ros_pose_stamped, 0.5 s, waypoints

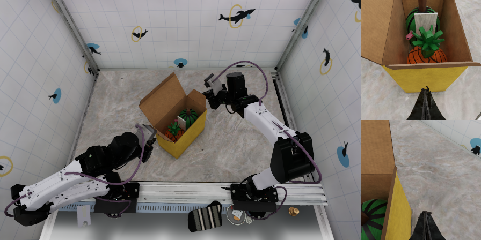R 385 -90 222, 53 67 -52, 78 -63 -2, 0. L 155 124 227, 62 -52 -59, -64 -76 0, 0. Camera -165 -14 946, 50 4 -87, 2 -100 -3
right_pose: {position: {x: 0.3853, y: -0.0901, z: 0.2223}, orientation: {x: -0.789, y: -0.373, z: -0.437, w: 0.216}}
right_gripper: {position: 0.0000}
left_pose: {position: {x: 0.1551, y: 0.1236, z: 0.2271}, orientation: {x: 0.837, y: -0.305, z: 0.427, w: 0.157}}
left_gripper: {position: 0.0000}

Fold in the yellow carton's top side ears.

right_pose: {position: {x: 0.3906, y: -0.0872, z: 0.2273}, orientation: {x: -0.790, y: -0.367, z: -0.442, w: 0.215}}
left_pose: {position: {x: 0.1549, y: 0.1235, z: 0.2271}, orientation: {x: 0.837, y: -0.306, z: 0.427, w: 0.157}}
